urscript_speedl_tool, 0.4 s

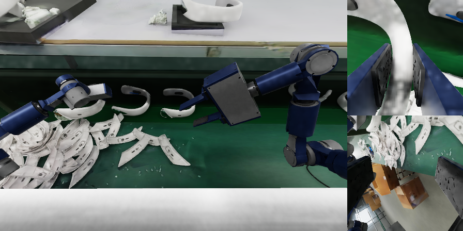R 53 357 287, -78 62 6, 60 77 -22, 66. L -371 556 551, -10 82 56, 98 -3 22, 19. Base. Head 0 52. Camera 676, 0 78 62, 100 0 0

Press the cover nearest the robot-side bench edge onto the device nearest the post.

speedl(in_tool([0.000, 0.000, 0.000, 0.00, 0.00, 0.00]), a=5) # right
rq_move(58) # right
speedl(in_tool([0.087, -0.077, 0.186, -0.28, 0.13, 0.56]), a=5) # left
rq_move(255) # left
set_base([0.000, 0.000, 0.004])
set_head([0.00, 0.00])
